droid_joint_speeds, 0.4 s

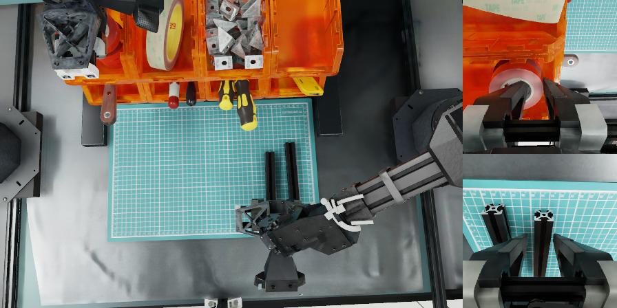R joints 27 23 15 -13 59 -55, -134 -108 29, 23 -2 -97, 1 100 -1, 29. L joints 18 -4 -4 0 99 17, 102 158 301, 0 1 -100, -100 0 0, 16. Camera -158 -29 810, 18 0 -98, -4 -100 -1

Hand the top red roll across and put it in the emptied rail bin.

[-0.08, -0.42, -0.20, 0.05, 0.59, -0.22, 0.48, -0.38, 0.11, -0.51, 0.02, 0.36, -0.36, 1.00]
